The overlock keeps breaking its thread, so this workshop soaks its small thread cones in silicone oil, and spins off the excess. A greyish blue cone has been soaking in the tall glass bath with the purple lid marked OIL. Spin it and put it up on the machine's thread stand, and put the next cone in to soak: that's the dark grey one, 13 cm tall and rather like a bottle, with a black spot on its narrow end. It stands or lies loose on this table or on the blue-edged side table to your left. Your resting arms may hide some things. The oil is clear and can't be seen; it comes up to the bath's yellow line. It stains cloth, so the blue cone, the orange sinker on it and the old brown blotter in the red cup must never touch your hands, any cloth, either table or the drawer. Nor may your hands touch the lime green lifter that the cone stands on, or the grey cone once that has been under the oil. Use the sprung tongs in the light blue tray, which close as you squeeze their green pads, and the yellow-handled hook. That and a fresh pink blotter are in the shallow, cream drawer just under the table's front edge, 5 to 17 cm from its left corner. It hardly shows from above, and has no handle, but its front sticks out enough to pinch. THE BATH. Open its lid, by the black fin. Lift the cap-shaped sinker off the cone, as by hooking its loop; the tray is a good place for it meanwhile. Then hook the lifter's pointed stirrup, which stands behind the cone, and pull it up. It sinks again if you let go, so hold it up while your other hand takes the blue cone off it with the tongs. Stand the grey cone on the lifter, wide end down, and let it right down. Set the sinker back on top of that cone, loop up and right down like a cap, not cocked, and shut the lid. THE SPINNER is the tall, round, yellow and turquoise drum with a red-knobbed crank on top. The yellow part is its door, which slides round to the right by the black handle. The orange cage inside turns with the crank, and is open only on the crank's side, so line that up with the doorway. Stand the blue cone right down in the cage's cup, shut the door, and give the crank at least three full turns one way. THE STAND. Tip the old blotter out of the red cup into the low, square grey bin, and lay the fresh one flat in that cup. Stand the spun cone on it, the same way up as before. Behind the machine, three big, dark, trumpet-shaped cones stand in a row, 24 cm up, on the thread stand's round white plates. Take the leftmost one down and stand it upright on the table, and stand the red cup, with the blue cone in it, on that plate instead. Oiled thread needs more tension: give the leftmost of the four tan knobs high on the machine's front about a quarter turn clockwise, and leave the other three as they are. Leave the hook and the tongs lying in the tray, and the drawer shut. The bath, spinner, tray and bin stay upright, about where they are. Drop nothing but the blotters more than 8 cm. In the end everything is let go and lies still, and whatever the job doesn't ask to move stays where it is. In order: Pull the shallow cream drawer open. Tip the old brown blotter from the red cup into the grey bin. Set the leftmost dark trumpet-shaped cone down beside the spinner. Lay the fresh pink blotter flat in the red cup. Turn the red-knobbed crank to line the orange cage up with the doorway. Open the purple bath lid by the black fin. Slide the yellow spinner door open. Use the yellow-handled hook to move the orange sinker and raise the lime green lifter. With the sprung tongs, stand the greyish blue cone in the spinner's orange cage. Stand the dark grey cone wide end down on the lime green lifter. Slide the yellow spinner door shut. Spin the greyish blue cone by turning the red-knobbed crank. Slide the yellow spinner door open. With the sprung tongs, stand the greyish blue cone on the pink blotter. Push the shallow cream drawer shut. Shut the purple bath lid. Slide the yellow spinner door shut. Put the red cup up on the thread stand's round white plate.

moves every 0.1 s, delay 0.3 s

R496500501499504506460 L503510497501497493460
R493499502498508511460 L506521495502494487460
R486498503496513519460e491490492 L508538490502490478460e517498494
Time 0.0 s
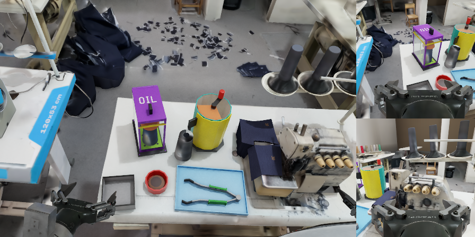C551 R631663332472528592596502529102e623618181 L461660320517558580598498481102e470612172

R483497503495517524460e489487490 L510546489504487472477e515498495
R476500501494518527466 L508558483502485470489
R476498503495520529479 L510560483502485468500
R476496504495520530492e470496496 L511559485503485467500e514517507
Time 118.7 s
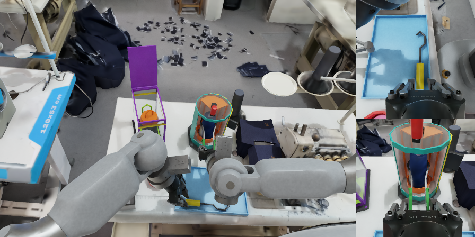C551 R541698377502568573600501496043e629627317 L523709331543590497495499400029e434632263

R500482503 L478491473506483493500e469473435
R500485500 L479502463505482493500
R499489496 L483503468506482494500
R501493486500496500490 L481507461507478492500
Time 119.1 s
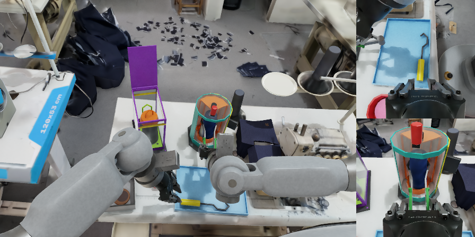C551 R541694377502568573600501496043e630626317 L516700329547588506507503400029e427625253

R504496479500492500490 L477510454508474491500
R507498470501489500490 L471513443509469490500
R507498465501487501490 L468513439510466488500
R506498463499487501490e533499480 L464516435509464487500e546465410
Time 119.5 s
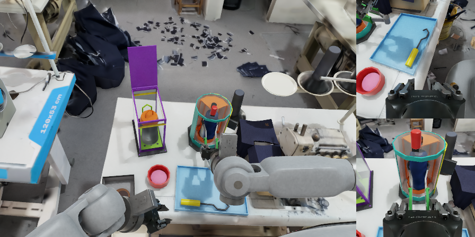C551 R542691373500568573600501500043e633624317 L507703316551580532538512408029e421610223

R507495467500488500490e531499480 L460521435508464488500
R503492468500485501490 L461521439509465489500
R499490466500482500490 L463523436508465489500
R485489475500478500490 L469522444506471490500
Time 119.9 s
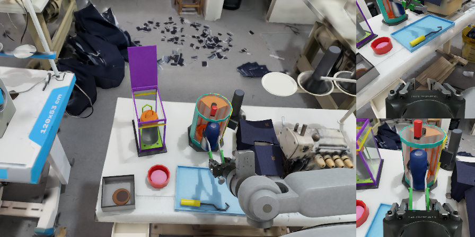C551 R545691360487568572599500517043e645622312 L496706293540562567579514440029e433595188

R468490483500474501490e514484500 L475520453505476492500
R459490490502471501490e507485505 L480521468504483495500e539516486
R454492491501469500490 L487525476502487496500e534521492
R454503493501469500490 L490528489501493498500
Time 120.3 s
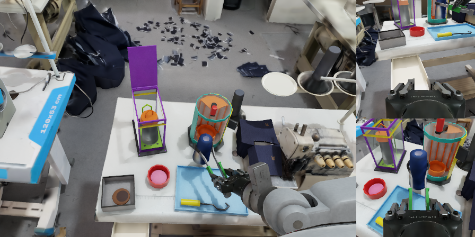C551 R541688347466569564589501545043e655616309 L483712271512546588599504484029e456594171

R454512495502470500490 L496531496
R476512499501483499490e489499510 L498525505e532525500
R494502505501496500490e497503500 L496519510e517520504
R500498503 L496510527
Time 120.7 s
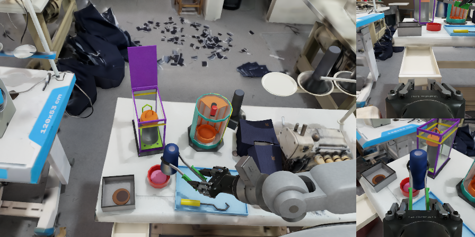C551 R521688341440568542560502580043e654610313 L479722264502543590600499499029e468602168

R499498501 L499504539
R499498501 L501498551
R499498501 L501495559
L501491565504500500500
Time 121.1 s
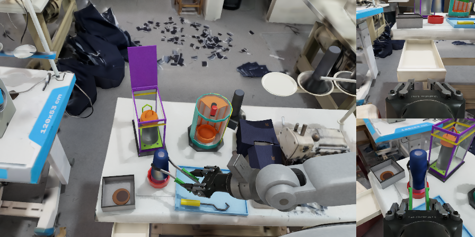C551 R518690341437568537552501585043e652610316 L478729270501545590600499500029e475610170

L502491563504500500500
L501491560503500500500e488523521
L501491557e486522522
L501491544503500500500
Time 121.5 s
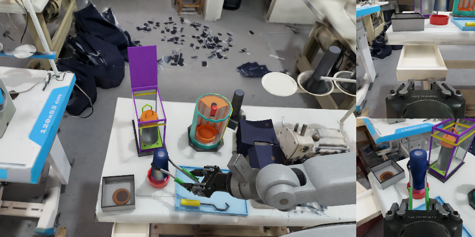C551 R518690341437568537552501585043e652610316 L478731289500545589600499500029e473618174

L501491533503500500500
L501491526
L501491525
L501491524503500500500e490508512
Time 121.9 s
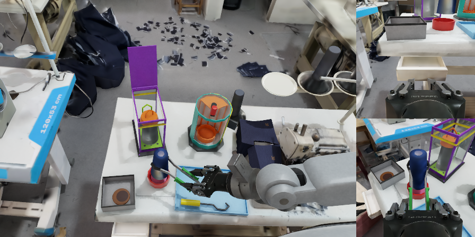C551 R518690341437568537552501585043e652610316 L478731306500545589600499500029e470625181

L501491524503500500500e489508512
L501491519
L501491513
L500492509
